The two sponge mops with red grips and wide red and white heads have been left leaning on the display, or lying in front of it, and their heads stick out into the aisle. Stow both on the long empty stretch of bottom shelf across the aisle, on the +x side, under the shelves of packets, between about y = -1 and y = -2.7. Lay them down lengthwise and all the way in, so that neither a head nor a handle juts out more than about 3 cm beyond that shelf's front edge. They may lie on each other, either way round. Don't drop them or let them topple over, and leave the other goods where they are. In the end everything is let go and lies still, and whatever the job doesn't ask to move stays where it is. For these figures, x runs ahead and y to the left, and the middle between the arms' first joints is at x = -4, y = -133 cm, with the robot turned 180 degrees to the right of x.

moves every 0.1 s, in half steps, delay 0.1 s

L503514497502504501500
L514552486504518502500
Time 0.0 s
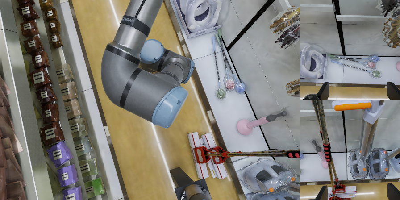C579 R652650186544589512529499404088 L589647390547587514532498405088

L526608470510538502500
L537670444516558502500
L540726415521576502500
L532690424519564501500
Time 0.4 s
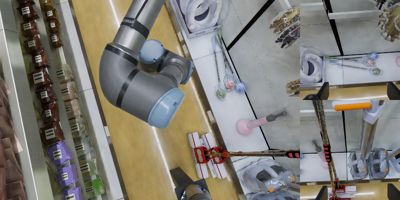C579 R652650186544589512529499404088 L592661386548587510516502401088

L524714402522572500500
L514726384522576500500
L508680404517562501500
L498686391518564499500
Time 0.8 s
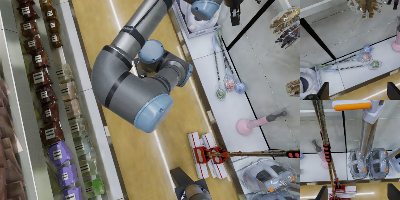C579 R652650186544589512529499404088 L595684376550587504490510401088

L491668392516558498500
L487640406514550497500
L490600431510536498500
L493562456505522498500
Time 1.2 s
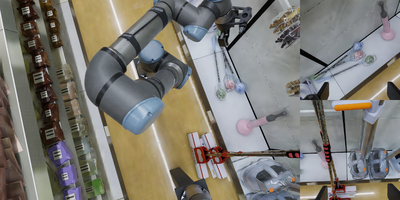C579 R652650186544589512529499404088 L595704364550586497467516407088

L497532477503512499500
L498516488
L500506494
L500502496
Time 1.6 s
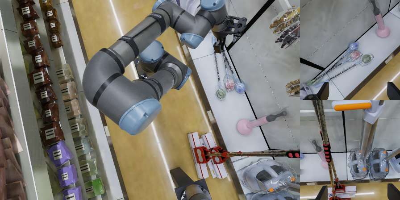C579 R652650186544589512529499404088 L594710360550586495460518410088

hold
L502504496500504500500
L511510489502512501500
L524522480506524500500
L541538465508540501500
L555558447513556501500
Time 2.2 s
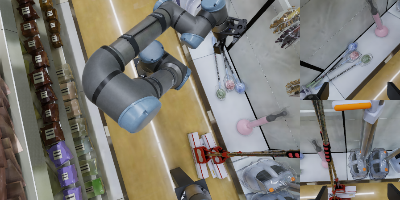C579 R652650186544589512529499404088 L596711359550586493455520413088

L566578426514572502500
L571600402517586501500
L573620377519596501500
L568640353520606500500
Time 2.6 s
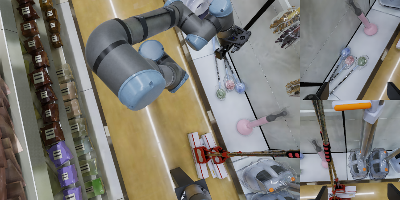C579 R652650186544589512529499404088 L603719351547587485434523429088

L555656328520612498500
L538670310522616494500
L522634349518590494500
L504638341516590494500
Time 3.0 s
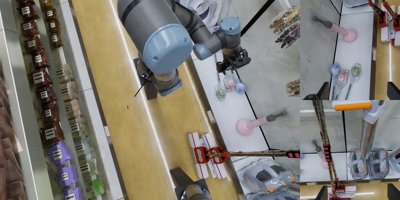C579 R652650186544589512529499404088 L611739330537589472408529472088

L482642336514590493500
L463654324514594493500
L445658321514594493500
L432650331512590492500
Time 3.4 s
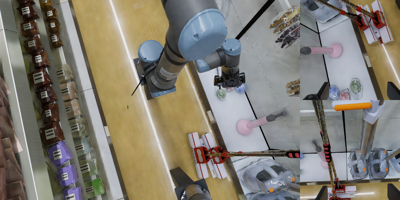C579 R652650186544589512529499404088 L609756310527590466406532509088

L428634351510580491500
L431610380508566492500
L446582412507548494500
L462552445503532497500
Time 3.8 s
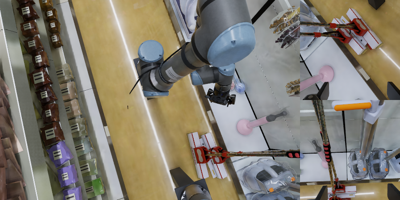C579 R652650186544589512529499404088 L602770294519591462413534537088

L476530468503518499500
L489516485501510498500
L495508491
L498504495
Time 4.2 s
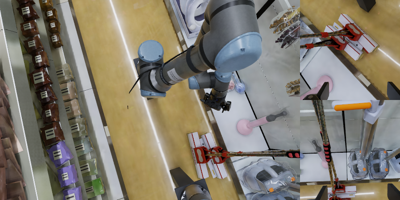C579 R652650186544589512529499404088 L598775289516591462418534546088

L499502497
hold
L506502496501502498500
L522510488501510492500
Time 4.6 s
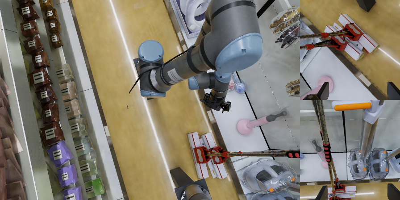C579 R652650186544589512529499404088 L598775289517591461418535546088

L551524476503520482500
L583542457506534470500
L610562435507546457500
L628584413509560447500
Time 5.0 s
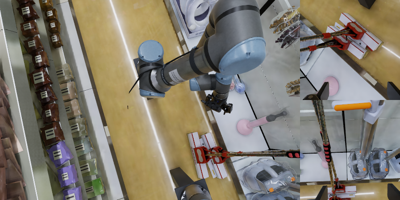C579 R652650186544589512529499404088 L603778286520590461424539552088

L633606389511570437500
L627626367513578427500
L609644348514582421500
L580660334514586415500
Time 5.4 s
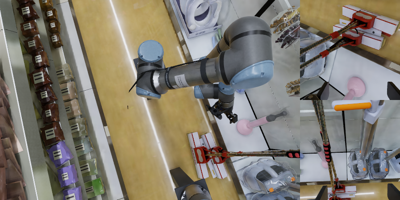C579 R652650186544589512529499404088 L619789274530586458453552572088

L544670328515586413500
L505674328515584413500
L467672336514578415500
L436664354512572418500
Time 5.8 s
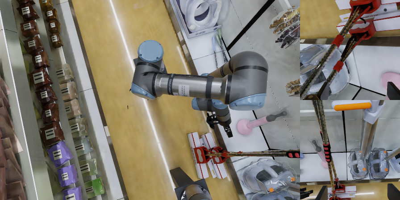C579 R652650186544589512529499404088 L627811252544574449507554584088

L414650375510564424500
L404630399509556432500
L407604422508544445500
L423576446504532458500
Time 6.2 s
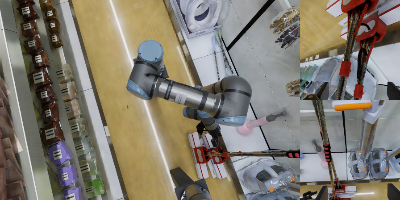C579 R652650186544589512529499404088 L619827238550563440540545580088

L447548467503520473500
L466528482502512486500
L482514490501506492500
L492508494
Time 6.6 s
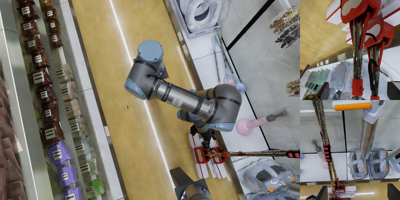C579 R652650186544589512529499404088 L611834233552557436554537576088

L494504498
L496502498
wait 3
L504510495
L520528483
L541556463502498501500
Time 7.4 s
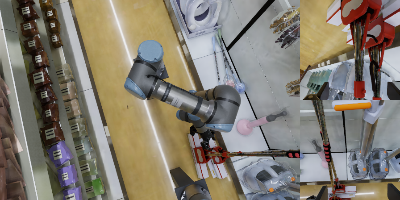C579 R652650186544589512529499404088 L611834233552556435555536575088

L563582442
L580602423502496501500
L590608410502494501500
L588604404503494499500
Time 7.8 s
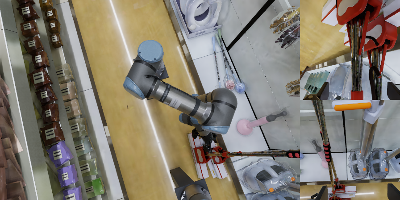C579 R652650186544589512529499404088 L617843227552557436554536576088

L579588410
L561566428
L540544452
L523526471
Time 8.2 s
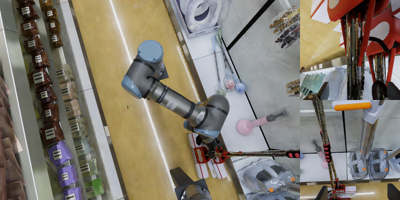C579 R652650186544589512529499404088 L627855215554557438553535578088

L512514486
L505506493
L503504497
hold
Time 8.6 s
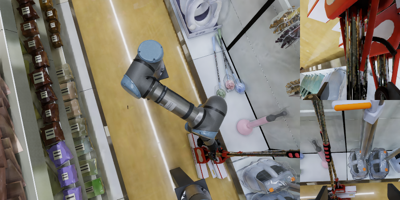C579 R652650186544589512529499404088 L629856214554557438553534578088

hold
hold
hold
L500498500500498500460
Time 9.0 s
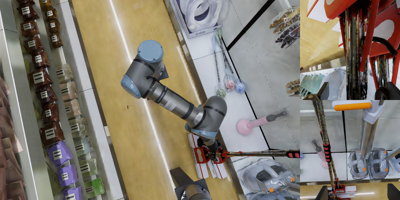C579 R652650186544589512529499404088 L629857213554557438553534578088

L500498500500498500460
L500498500500500500460
L498498499
L500498500500500500460
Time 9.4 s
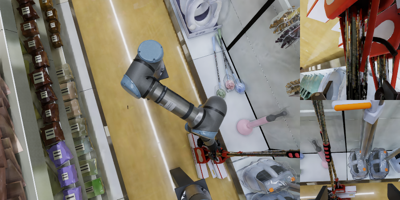C579 R652650186544589512529499404088 L629857213554557438552534578061

L500498500500500500460
L500498500500500500460
L500498500500500500460
L500498500500500500460
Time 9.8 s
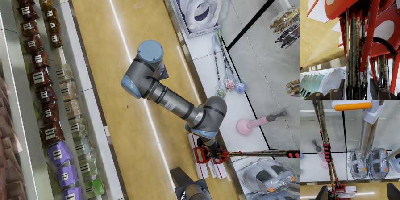C579 R652650186544589512529499404088 L629857213554557438552535578028

L501498503500500500472
L502498501500500500473
L502498501500500500473
L502498501500500500473
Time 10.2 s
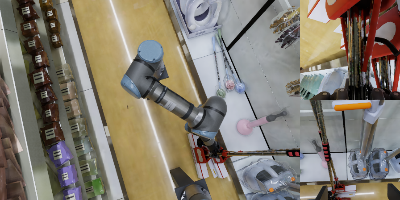C579 R652650186544589512529499404088 L629857214554557438552535578027

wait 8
L495496502
L472490510504500495490
L442478525508500490490
L404462542512500486490
L369444560517500481490
L341420579521498476490
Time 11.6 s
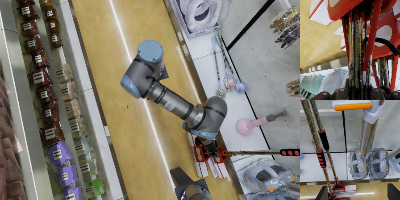C579 R652650186544589512529499404088 L623855217556558440553531579027

L325396596524498473490
L317372610525498471490
L321354618527498472490
L364382593520498478490
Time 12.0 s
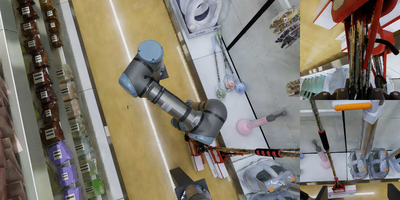C579 R652650186544589512529499404088 L603844227562557446555517582026

L375378591519498480490
L391380584517498481490
L405386577516498483490
L424404563512500486490
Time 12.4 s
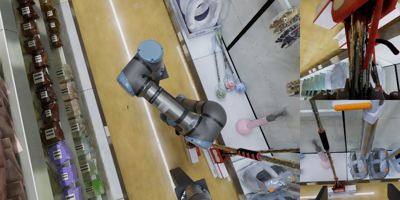C579 R652650186544589512529499404088 L587829239568555452555505583026

L449432544508500490490
L468458525504500495490
L482478512
L491490505
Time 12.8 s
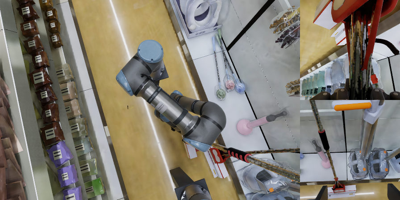C579 R652650186544589512529499404088 L580820245571554454555499584026

L495496502
L496498500
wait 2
L494496498
L485490489498498504490
L473480478496496509490
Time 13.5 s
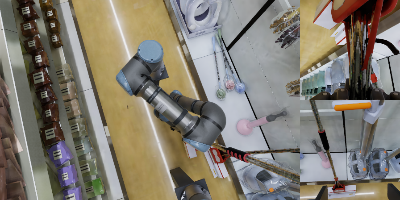C579 R652650186544589512529499404088 L579819245571554454555499584026

L452470465494494515490
L431456454492490518490
L408442446489486521490
L385428443487484525490
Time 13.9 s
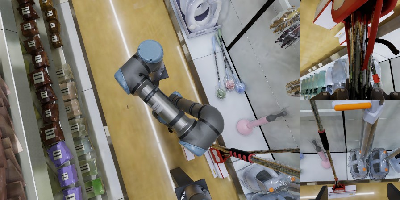C579 R652650186544589512529499404088 L575815242569557455552504585026

L362412447487482525490
L341398455487480525490
L325386468486478522490
L313374485485476520490
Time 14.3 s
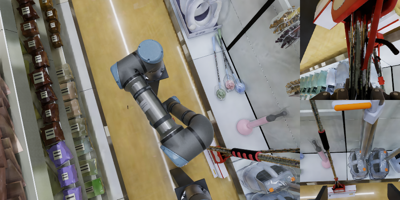C579 R652650186544589512529499404088 L559806235566561457545514588026

L308366502483476515490
L307358521482478512490
L314354539480480507490
L325354555479482504490
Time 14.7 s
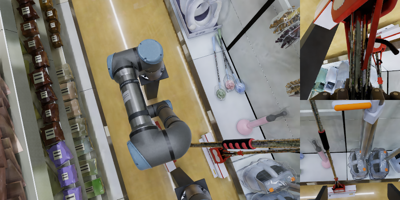C579 R652650186544589512529499404088 L537790234566564459535522591026

L340356565477484499490
L359364573477488497490
L380376573476490494490
L402392569478494495490
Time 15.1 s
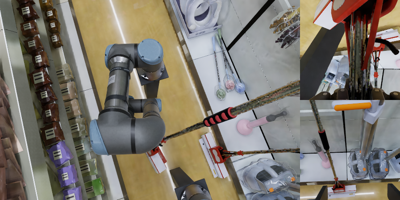C579 R652650186544589512529499404088 L515771242568560458528532591026

L425412560480496496490
L448436546486498496490
L468458530490498498490
L482476516
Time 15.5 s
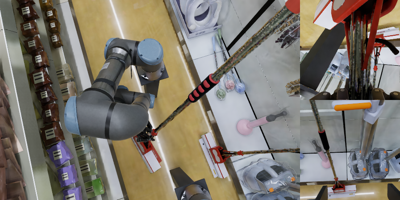C579 R652650186544589512529499404088 L507761248570555455527538588026

L490488509
L496494505
L497498501
L499498502
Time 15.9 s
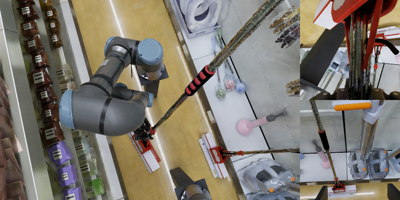C579 R652650186544589512529499404088 L506759249570554454527539588026

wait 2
L493502501502502501490
L477506503503508499490
L449512509504516500490
L414520514507524499490
L381530526512536498490
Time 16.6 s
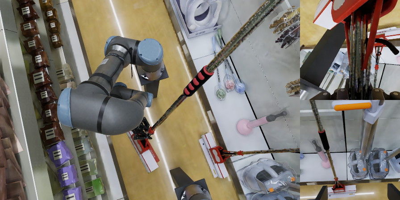C579 R652650186544589512529499404088 L502760250569555452530539587026

L349538541515544495490
L326542559518554494490
L308548580518562492490
L296550603520568489490
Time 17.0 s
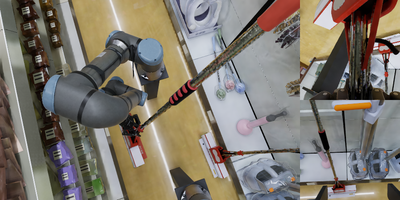C579 R652650186544589512529499404088 L486763254561557444544534583026

L295554627521574487490
L300554651520578484490
L313556671518580482490
L331554687517580479490
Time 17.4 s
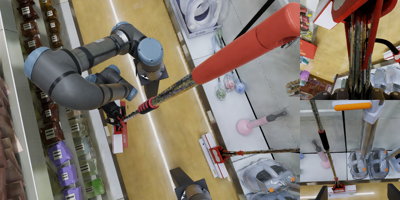C579 R652650186544589512529499404088 L458770269542560432572524565026

L354552699514580478490
L378550703512578477490
L403546700509576478490
L426542692507572477490
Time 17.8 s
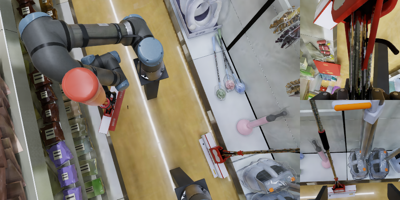C579 R652650186544589512529499404088 L442775290526561425589515543026

L447538679505566478490
L465532661502560479490
L480526637501552483490
L489522608499542487490
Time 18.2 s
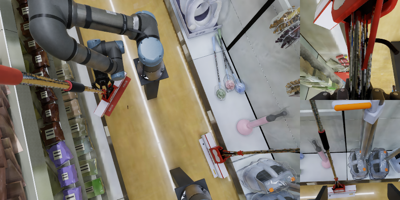C579 R652650186544589512529499404088 L434780312509561422598506516026

L495516578499530491490
L501510550499518493490
L501506529500510496490
L503504514499506497490
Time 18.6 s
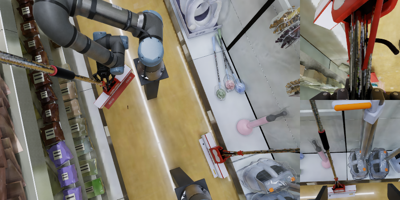C579 R652650186544589512529499404088 L432782322501561421600502502026

L501502507
hold
hold
hold
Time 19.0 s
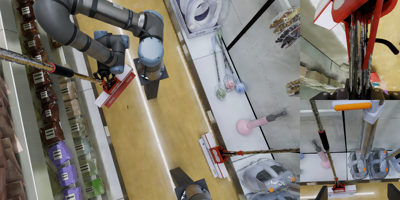C579 R652650186544589512529499404088 L432782324500561421600501500026

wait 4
L490508502501500503490
L461526516504502512490
L418554535507504529490
L367590564512506548490
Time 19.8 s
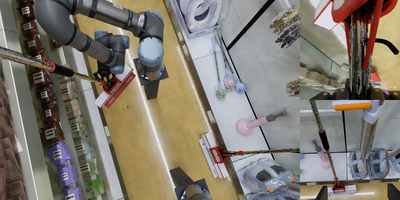C579 R652650186544589512529499404088 L431783324499561421600502500026

L324622593520508567490
L293652628528512583490
L333624608523510568490
L329636634531512576490
